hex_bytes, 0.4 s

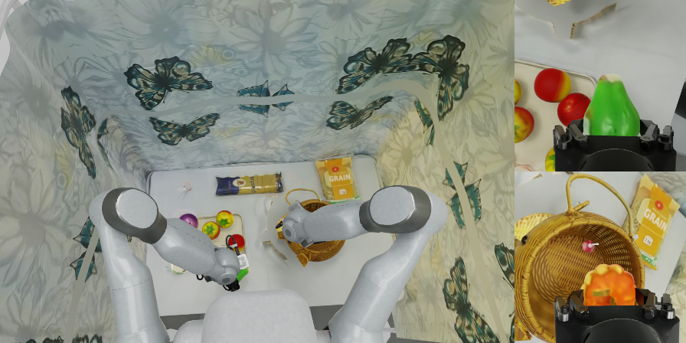R 213 1222 331, 36 90 25, 74 -44 50, 73. L -118 1274 163, 3 100 8, 34 7 -94, 77. Camera 1386, -2 91 41, 100 2 0

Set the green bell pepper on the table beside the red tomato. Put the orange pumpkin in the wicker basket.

80479EADD7FF7FE7FFA258E38BB93C81E813822983
